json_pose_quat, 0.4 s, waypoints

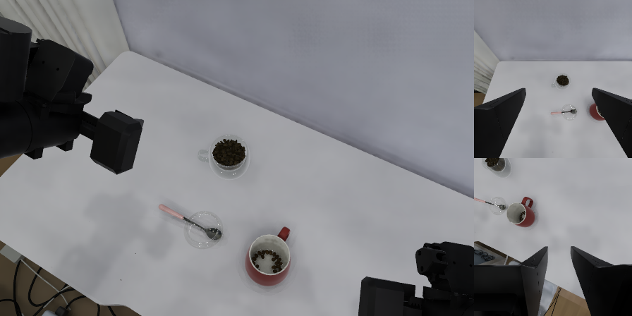R 349 -162 276, 23 27 -94, 37 -91 -17, 29. L 350 294 415, 75 -2 -67, -1 -100 2, 86. Camera 162 -6 823, 44 25 -86, 49 -87 0
{"right": {"position": [0.349, -0.162, 0.276], "rotation": [0.114, -0.968, -0.177, -0.139], "gripper": 0.029}, "left": {"position": [0.350, 0.294, 0.415], "rotation": [0.011, 0.912, -0.003, 0.409], "gripper": 0.086}}

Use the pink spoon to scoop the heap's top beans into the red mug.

{"right": {"position": [0.348, -0.166, 0.280], "rotation": [0.112, -0.969, -0.170, -0.142]}}
